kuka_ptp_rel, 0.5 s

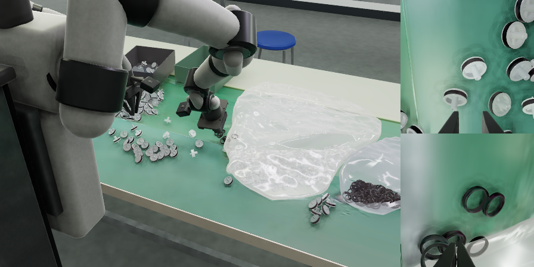R joints -64 25 -95 -76 16 38 -12, 502 -140 36, 45 -4 -89, 89 6 45, 1. L joints -60 43 -78 -100 11 38 -47, 421 108 85, 0 -18 -98, -100 4 -1, 14. Camera -441 -506 692, 76 34 -55, 41 -91 0

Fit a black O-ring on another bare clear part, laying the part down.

R: PTP_REL {A1 -2.05, A2 5.25, A3 0.54, A4 -2.72, A5 2.09, A6 -8.24, A7 -5.12}
R: GRIP(0.0)
L: GRIP(15.1)
